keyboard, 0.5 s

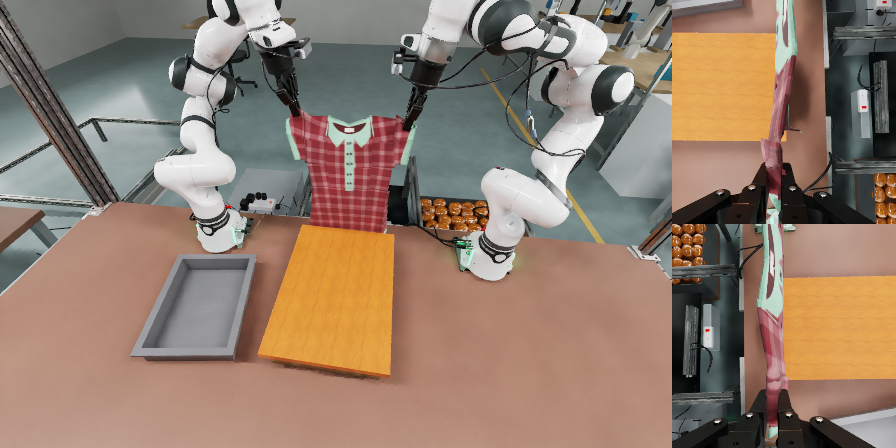R -115 377 884, 27 96 -3, -15 1 -99, 11. L 201 395 832, -18 98 4, 16 -1 99, 13. Camera 937, 0 68 73, 100 0 0

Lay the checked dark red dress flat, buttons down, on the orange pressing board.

R> a10 f17 s62 x11 L> a10 f17 s62 x12
